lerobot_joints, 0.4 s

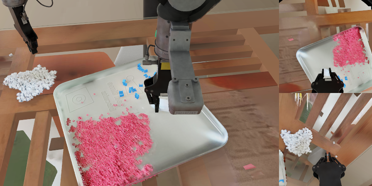R joints 23 51 -51 -86 134 23 -68, 353 -306 9, 0 -1 -100, -62 -79 0, 6. L joints -50 11 70 -50 -126 34 64, 486 86 17, 7 -2 -100, 26 -97 4, 22. Camera 828 114 432, -65 -16 -74, -22 98 -1
{"right_j1.pos": 23.4, "right_j2.pos": 51.0, "right_j3.pos": -50.6, "right_j4.pos": -85.8, "right_j5.pos": 133.6, "right_j6.pos": 23.2, "right_j7.pos": -68.3, "right_grip.pos": 9, "left_j1.pos": -50.3, "left_j2.pos": 10.7, "left_j3.pos": 70.1, "left_j4.pos": -49.8, "left_j5.pos": -125.9, "left_j6.pos": 34.0, "left_j7.pos": 63.8, "left_grip.pos": 32}

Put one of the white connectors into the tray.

{"right_j1.pos": 23.9, "right_j2.pos": 51.0, "right_j3.pos": -50.2, "right_j4.pos": -87.0, "right_j5.pos": 134.8, "right_j6.pos": 22.9, "right_j7.pos": -70.1, "right_grip.pos": 0, "left_j1.pos": -49.7, "left_j2.pos": 11.8, "left_j3.pos": 69.8, "left_j4.pos": -53.2, "left_j5.pos": -126.9, "left_j6.pos": 32.7, "left_j7.pos": 66.0, "left_grip.pos": 24}
